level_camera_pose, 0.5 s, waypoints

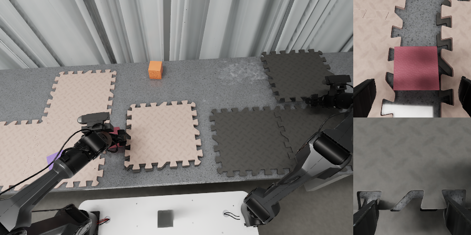R 568 724 525, -4 79 61, 100 1 6, 72. L -263 701 348, -7 83 55, 99 -1 14, 95. Camera 795, -2 85 52, 100 2 0
R642681381496579561600501506072 L434675337493583555599499514095

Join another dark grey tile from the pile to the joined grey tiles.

R642688381496579561600501506061 L434675337493583555599499514097
